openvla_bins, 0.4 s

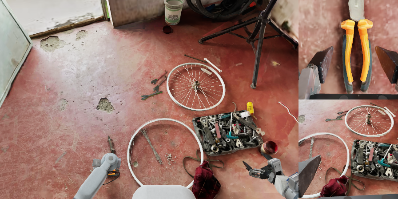R 480 269 997, -30 -38 87, 93 -33 18, 101. L -296 480 1424, -27 46 84, 7 -86 50, 62. Camera 1524, 0 -49 -87

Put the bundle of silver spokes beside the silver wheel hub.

128 128 128 128 128 128 255 194 84 113 128 158 181 106
